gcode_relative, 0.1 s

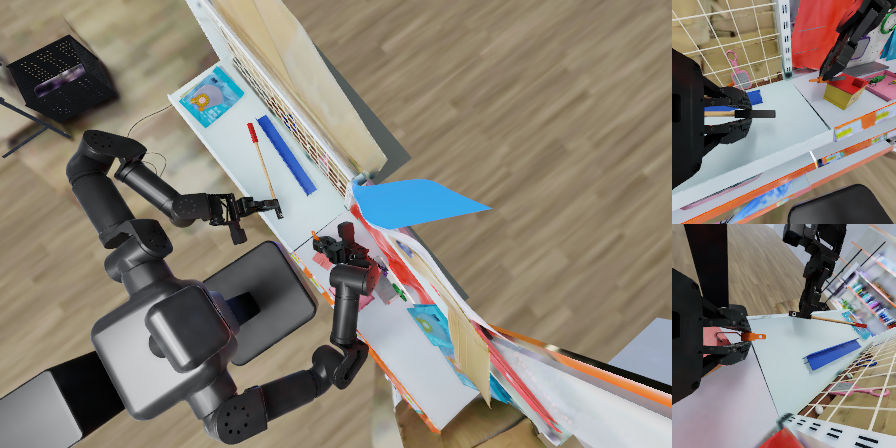R 394 42 88, -33 62 -71, 86 -11 -50, 17. L 332 248 88, 63 -19 -75, -71 25 -66, 16. Camera 418 -52 1194, 6 10 -99, 84 -55 0

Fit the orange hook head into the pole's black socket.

T1 G91 G1 X0.0 Y0.0 Z0.0 A0.0 B0.0 C0.0 S0.0
T2 G91 G1 X3.5 Y-4.5 Z-0.4 A-0.4 B-0.9 C0.5 S0.0
